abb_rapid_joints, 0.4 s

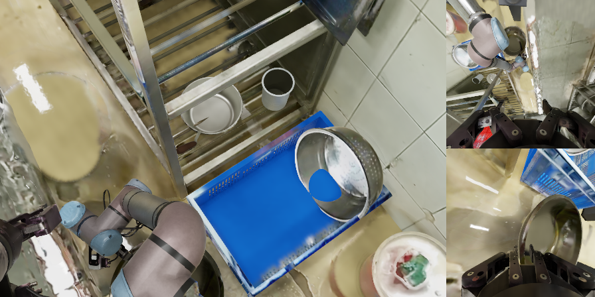R joints 126 -1 54 -119 -91 -87, 450 267 141, -31 -24 -92, -77 -50 39, 30. L joints 72 -126 111 -103 -80 -16, 381 284 984, 49 2 -87, -3 100 0, 87. Camera 142 26 1682, 34 -11 -93, -30 -95 0
T_ROB_R: MoveAbsJ [126.0,-1.3,53.7,-119.0,-90.8,-86.9], vmax, fine, tool0;
T_ROB_R: g_MoveTo 30.3;
T_ROB_L: MoveAbsJ [72.3,-125.8,111.2,-103.3,-80.5,-16.4], vmax, fine, tool0;
T_ROB_L: g_MoveTo 87.3;

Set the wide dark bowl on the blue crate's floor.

T_ROB_R: MoveAbsJ [126.5,-0.5,52.1,-117.5,-89.8,-87.8], vmax, fine, tool0;
T_ROB_R: g_MoveTo 29.9;
